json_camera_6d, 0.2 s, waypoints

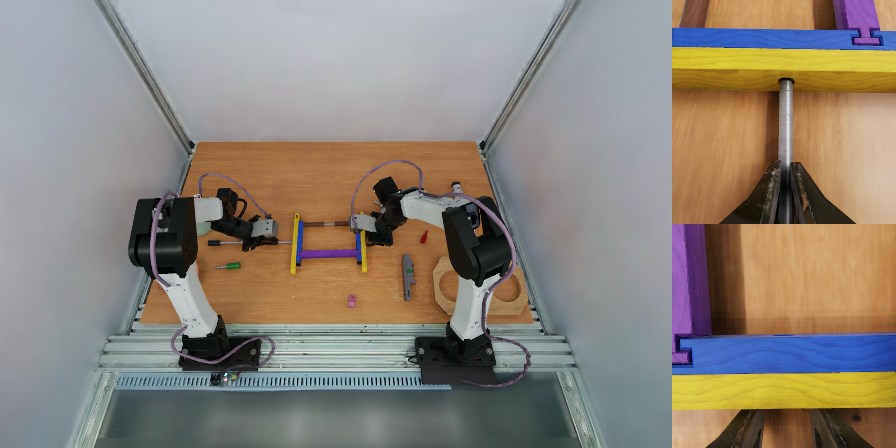R 104 52 946, -38 47 80, 1 -86 51, 25. L -196 56 941, 71 35 62, 2 86 -50, 7. Camera 858, 0 -51 -86
{"right": {"position": [0.104, 0.052, 0.946], "rotation": [-0.927, -0.203, -0.316, 0.013, -0.858, 0.514], "gripper": 0.025}, "left": {"position": [-0.196, 0.056, 0.941], "rotation": [0.706, -0.366, -0.606, 0.016, 0.864, -0.503], "gripper": 0.007}}

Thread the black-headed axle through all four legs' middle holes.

{"right": {"position": [0.104, 0.052, 0.947], "rotation": [-0.927, -0.202, -0.317, 0.012, -0.859, 0.512], "gripper": 0.024}, "left": {"position": [-0.190, 0.057, 0.940], "rotation": [0.704, -0.370, -0.606, 0.022, 0.865, -0.502], "gripper": 0.000}}
